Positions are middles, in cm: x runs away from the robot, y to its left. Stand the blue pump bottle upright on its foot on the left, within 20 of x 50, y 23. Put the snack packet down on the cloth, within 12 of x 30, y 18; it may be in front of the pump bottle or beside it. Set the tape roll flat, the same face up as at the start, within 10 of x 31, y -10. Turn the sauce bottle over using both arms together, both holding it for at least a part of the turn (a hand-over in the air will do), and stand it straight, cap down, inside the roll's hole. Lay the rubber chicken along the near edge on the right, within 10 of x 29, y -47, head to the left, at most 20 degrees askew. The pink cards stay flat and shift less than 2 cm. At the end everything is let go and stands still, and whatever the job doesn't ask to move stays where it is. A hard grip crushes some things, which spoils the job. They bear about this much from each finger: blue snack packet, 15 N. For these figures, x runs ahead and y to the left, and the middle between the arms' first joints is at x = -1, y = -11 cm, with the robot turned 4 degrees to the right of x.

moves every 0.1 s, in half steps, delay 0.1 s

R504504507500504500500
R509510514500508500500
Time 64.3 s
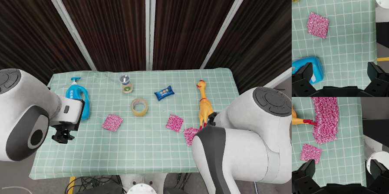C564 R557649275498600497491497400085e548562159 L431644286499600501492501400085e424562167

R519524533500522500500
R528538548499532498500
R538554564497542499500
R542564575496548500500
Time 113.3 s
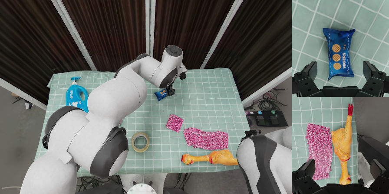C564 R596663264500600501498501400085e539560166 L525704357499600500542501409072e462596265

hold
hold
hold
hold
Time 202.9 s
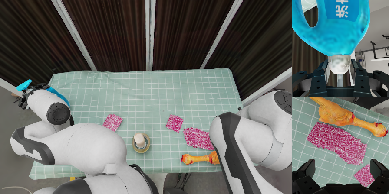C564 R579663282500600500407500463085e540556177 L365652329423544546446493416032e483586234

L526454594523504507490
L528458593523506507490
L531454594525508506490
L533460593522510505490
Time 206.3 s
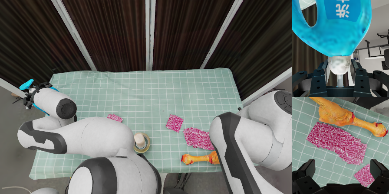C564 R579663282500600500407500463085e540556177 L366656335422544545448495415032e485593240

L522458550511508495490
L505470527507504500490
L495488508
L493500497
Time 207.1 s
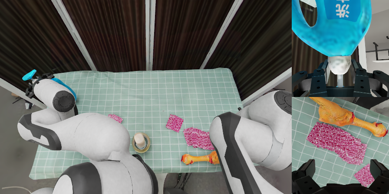C564 R579663282500600500407500463085e540556177 L369651341426544550444500417032e483588239

hold
L499496498
L497494499
L497494499
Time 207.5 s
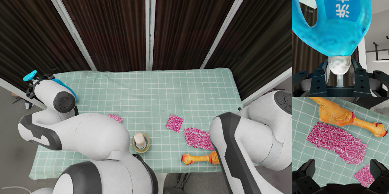C564 R579663282500600500407500463085e540556177 L369652341426544550444500417032e483589239

L497494499
L497496499
hold
hold
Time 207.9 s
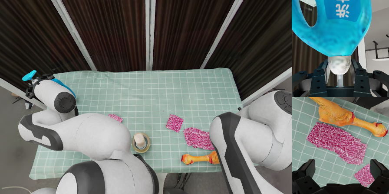C564 R579663282500600500407500463085e540556177 L369651341425543550444499417032e483589239

hold
hold
hold
hold
L501508502
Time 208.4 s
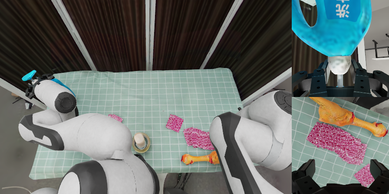C564 R579663282500600500407500463085e540556177 L369651341424542550444499417032e484590239

L501514502
L501524502
L500530500
L498532501
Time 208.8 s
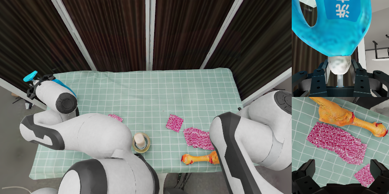C564 R579663282500600500407500463085e540556177 L369654341425543550444500417032e483591240

L497532499
L500520500
L500510500
L510504494
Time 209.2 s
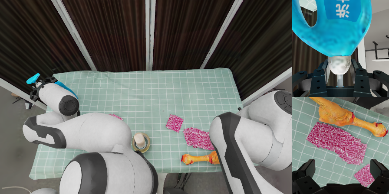C564 R579663282500600500407500463085e540556177 L369658341425542550444500417032e483592242

L517506489
L517506489
L522506486
L525506484
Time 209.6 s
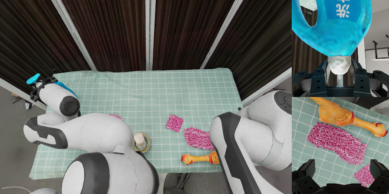C564 R579663282500600500407500463085e540556177 L369657340424542550445500417032e484593242

L529506482
L526506481
L528506480
L527506478
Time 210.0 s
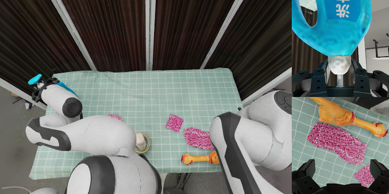C564 R579663282500600500407500463085e540556177 L372657340424541551444500417032e486594240

L522506479
L517506482497498495490
L511506484497498495490
L508506486497498495490
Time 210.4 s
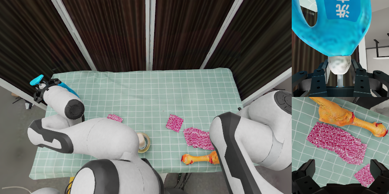C564 R579663282500600500407500463085e540556177 L373657339425541552444500417032e487594238

L508506486497498495490
L508506486497498495490
L509508487
L506506491
L505506492
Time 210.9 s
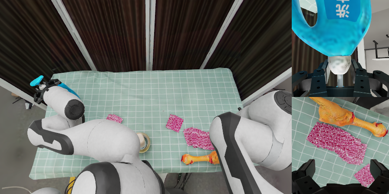C564 R579663282500600500407500463085e540556177 L374657338425542551444500417032e488594237

L501506497
L499506498
L500506500
L500506500
L500506500500500500490
L500506500
L498506501502500503490
L498506501504500507490
L498506501505500508490
L498504501507500512490
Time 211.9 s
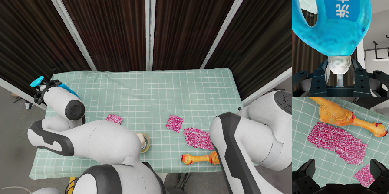C564 R579663282500600500407500463085e540556177 L374657337425542551444500417032e488594236

L498508501506500513490
L497510502506498513490
L494514502505498511490
L494518502504498510490
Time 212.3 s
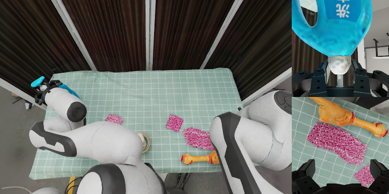C564 R579663282500600500407500463085e540556177 L375657337424539552444501417032e489596236

L494520502503498508490
L494520502502498506490
L494520502502498506490
L494520502
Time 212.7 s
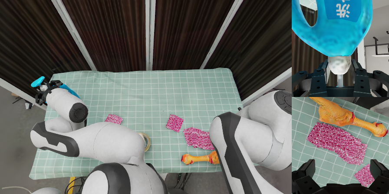C564 R579663282500600500407500463085e540556177 L375657337423538552444501417032e490598237

L494520502
L494520502
L494520502
L494520502
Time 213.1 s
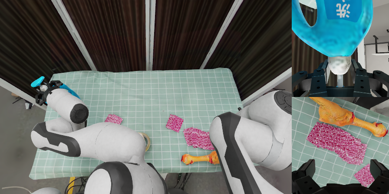C564 R579663282500600500407500463085e540556177 L375657337422535552444501417032e491599237

L496520500
L497520502
L497522502
L498520501
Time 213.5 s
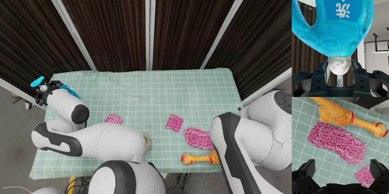C564 R579663282500600500407500463085e540556177 L374657337422534552444501417032e492601238

L500520500
L500520500
L500520500
L507520496
L512520493
L517520489
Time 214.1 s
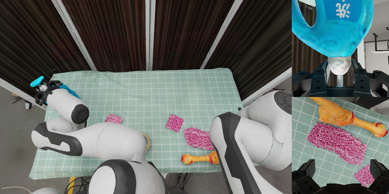C564 R579663282500600500407500463085e540556177 L374657337422534552445501417032e492602238

L522520486
L527520483
L526522481
L527522478495500496490
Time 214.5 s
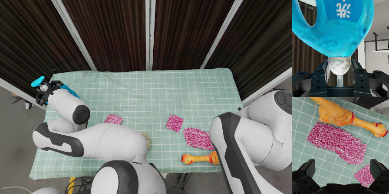C564 R579663282500600500407500463085e540556177 L375657337422533553444500417032e493603237

L527522476495500496490
L526522477494498494490
L522522479496498493490
L519522481496498493490
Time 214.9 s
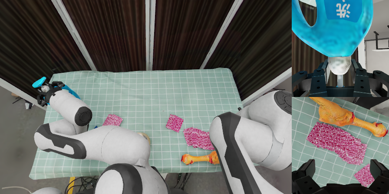C564 R579663282500600500407500463085e540556177 L377657336422532553444500417032e494604235

L515522483496498493490
L514522484496498493490
L514522484496498493490
L512520485496498493490
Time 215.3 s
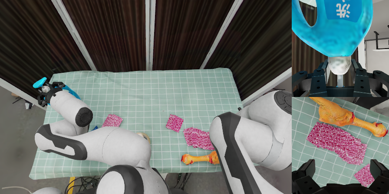C564 R579663282500600500407500463085e540556177 L378657336422532553444500417032e494604235

L512520485494498494490
L510520486494498494490
L510520486494498494490
L509520487494498494490
L509520487494496494490
L509518487494496494540
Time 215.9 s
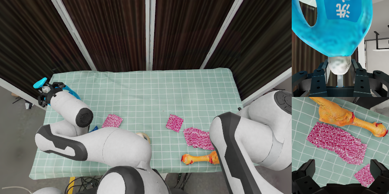C564 R579663282500600500407500463085e540556177 L378657335422532554444500417032e495604234

L509516487496498493540
L509514487496498493540
L508506490495500496540
L514500489495502496533
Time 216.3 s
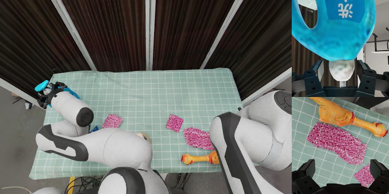C564 R579663282500600500407500463085e540556177 L378659335422534552445500417064e495604233

L521496484494504494521
L536494475492508491510
L546492468490510488500
L547496466488510484500
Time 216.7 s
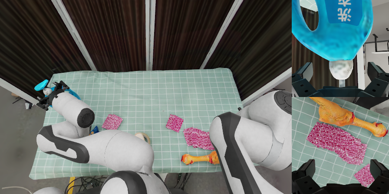C564 R579663282500600500407500463085e540556177 L381658333422535553444500417085e496603229

L545500467483514480500
L538506471480516480500
L532510475479516478500
L525514480479516478500
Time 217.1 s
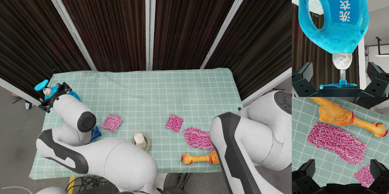C564 R579663282500600500407500463085e540556177 L386656330426539555441501419085e495597221

L523516481479516478500
L519518486482514483500
L519518486480514484500
L521518484480516484500
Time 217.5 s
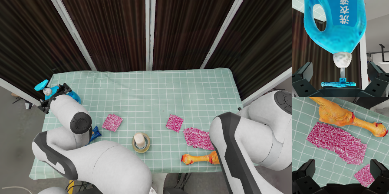C564 R579663282500600500407500463085e540556177 L388655328431546555438502421085e491588217

L519516486482514486500
L516518488484514489500
L511520491486512490500
L507522493487510494500
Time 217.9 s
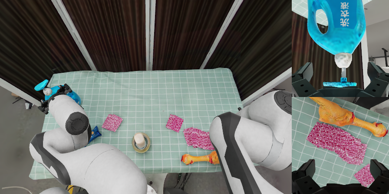C564 R579663282500600500407500463085e540556177 L390655327434550556437502423085e489584214

L504518495489510493500
L505516497490510495500
L505516497491508494500
L506514498494506494500
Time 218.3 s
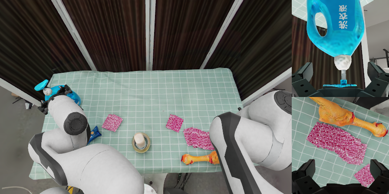C564 R579663282500600500407500463085e540556177 L390656327435552555435499424085e487582214

L506512498497504495500
L506506501
hold
hold
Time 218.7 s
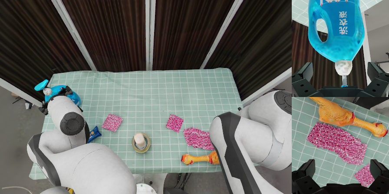C564 R579663282500600500407500463085e540556177 L391658326438555556433500425085e484579214

L500496500
L497496499
hold
hold
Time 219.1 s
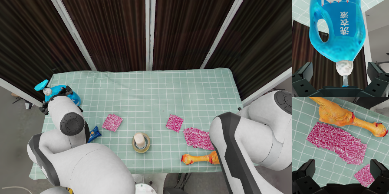C564 R579663282500600500407500463085e540556177 L391658327438555556433500426085e483578214

hold
hold
hold
hold
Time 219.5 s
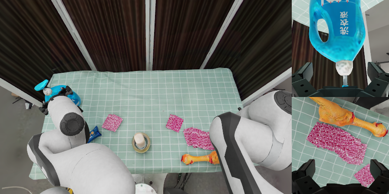C564 R579663282500600500407500463085e540556177 L391658326438555556433500426085e483578214

hold
hold
hold
hold
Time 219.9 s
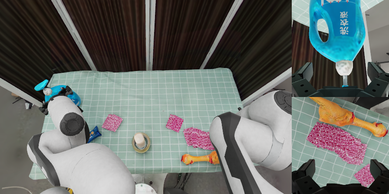C564 R579663282500600500407500463085e540556177 L391658326438555556433500426085e483578214

hold
hold
hold
hold
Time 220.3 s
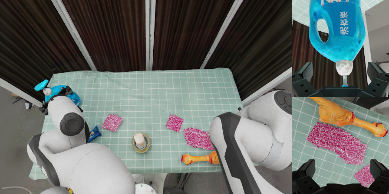C564 R579663282500600500407500463085e540556177 L391658326438555556433500426085e483578214

done
